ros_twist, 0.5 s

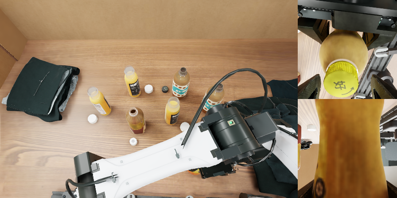R 141 -117 128, -16 88 -45, -98 -18 1, 64. L 135 -109 217, 0 -4 -100, -96 -28 1, 55. Camera 49 8 752, 44 7 -89, 4 -100 -6

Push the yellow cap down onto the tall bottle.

right_twist: {linear: {x: 0.001, y: -0.001, z: -0.001}, angular: {x: -0.03, y: 0.00, z: 0.02}}
right_gripper: {position: 0.092}
left_twist: {linear: {x: 0.072, y: 0.067, z: 0.072}, angular: {x: -0.41, y: -0.15, z: 0.76}}
left_gripper: {position: 0.064}
